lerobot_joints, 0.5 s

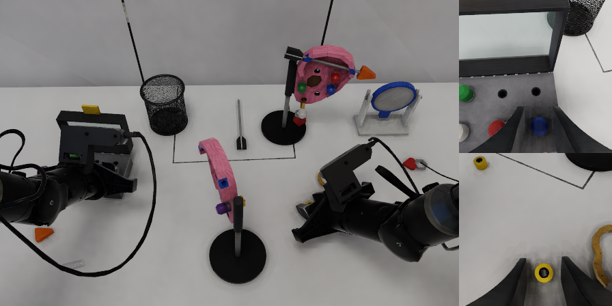R joints 19 117 -36 -22 -32 8, 365 -141 12, 59 40 -70, 56 -83 0, 31. L joints -9 108 -41 -2 -18 2, 414 228 53, 70 -12 -70, -18 -98 -1, 26. Camera 2 0 623, 62 0 -78, -1 -100 -1
{"right_j1.pos": 18.8, "right_j2.pos": 117.4, "right_j3.pos": -35.9, "right_j4.pos": -22.2, "right_j5.pos": -32.2, "right_j6.pos": 7.7, "right_grip.pos": 31, "left_j1.pos": -9.4, "left_j2.pos": 107.5, "left_j3.pos": -40.9, "left_j4.pos": -2.0, "left_j5.pos": -18.1, "left_j6.pos": 2.1, "left_grip.pos": 26}

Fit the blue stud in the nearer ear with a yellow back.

{"right_j1.pos": 18.8, "right_j2.pos": 117.4, "right_j3.pos": -35.9, "right_j4.pos": -22.2, "right_j5.pos": -32.2, "right_j6.pos": 7.7, "right_grip.pos": 31, "left_j1.pos": -9.5, "left_j2.pos": 108.7, "left_j3.pos": -40.2, "left_j4.pos": -2.1, "left_j5.pos": -19.5, "left_j6.pos": 1.9, "left_grip.pos": 25}
